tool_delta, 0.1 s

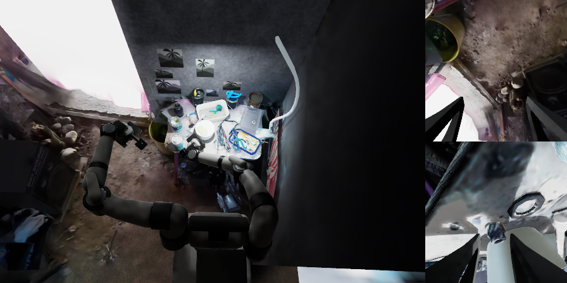R -49 1270 643, 23 84 50, -61 -27 74, 35. L -393 1063 553, -17 98 12, -59 -1 -81, 70. Camera 1292, 2 89 46, 100 -2 0

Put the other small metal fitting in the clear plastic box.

R503501502499501501501 L500500500500500500499
